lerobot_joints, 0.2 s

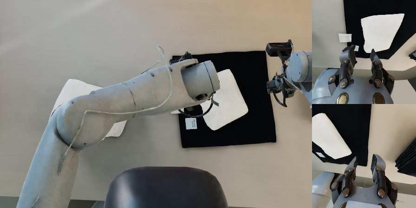R joints 5 -39 -24 -71 15 11 64, 456 -354 88, -3 8 -100, 12 -99 -9, 41. L joints -4 -101 26 -56 -94 57 -8, 413 -112 102, 2 -12 -99, 36 -92 12, 41. Camera 189 7 1271, 17 1 -99, 5 -100 0
{"right_j1.pos": 4.8, "right_j2.pos": -39.3, "right_j3.pos": -23.6, "right_j4.pos": -70.6, "right_j5.pos": 15.4, "right_j6.pos": 10.5, "right_j7.pos": 64.1, "right_grip.pos": 34, "left_j1.pos": -3.9, "left_j2.pos": -101.2, "left_j3.pos": 26.2, "left_j4.pos": -55.8, "left_j5.pos": -93.8, "left_j6.pos": 57.3, "left_j7.pos": -7.9, "left_grip.pos": 34}

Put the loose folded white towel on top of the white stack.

{"right_j1.pos": 2.9, "right_j2.pos": -39.2, "right_j3.pos": -23.7, "right_j4.pos": -69.9, "right_j5.pos": 15.2, "right_j6.pos": 9.4, "right_j7.pos": 61.7, "right_grip.pos": 33, "left_j1.pos": 0.2, "left_j2.pos": -104.0, "left_j3.pos": 26.2, "left_j4.pos": -52.7, "left_j5.pos": -97.3, "left_j6.pos": 56.6, "left_j7.pos": -0.9, "left_grip.pos": 33}
